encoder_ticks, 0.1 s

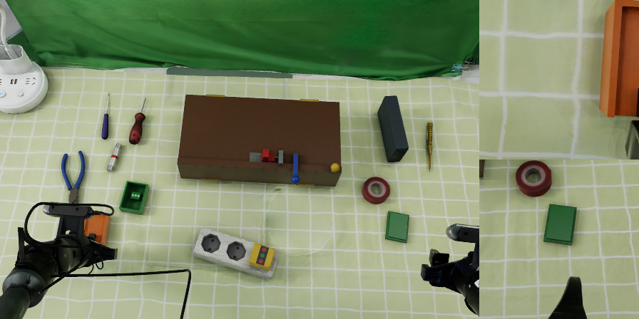R joints -16 54 -37 15 42 -23, 248 -330 178, 58 0 -82, 0 -100 0, 59. L joints 6 83 -29 -6 20 13, 258 324 27, 33 -1 -94, 2 -100 1, 0. Camera 11 9 1027, 42 3 -91, 7 -100 0
1871,2667,1625,2214,2528,1791,59,2113,2988,1722,1975,2279,2194,0

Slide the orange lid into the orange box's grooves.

1871,2667,1625,2214,2528,1791,60,2109,2993,1717,1982,2277,2191,0
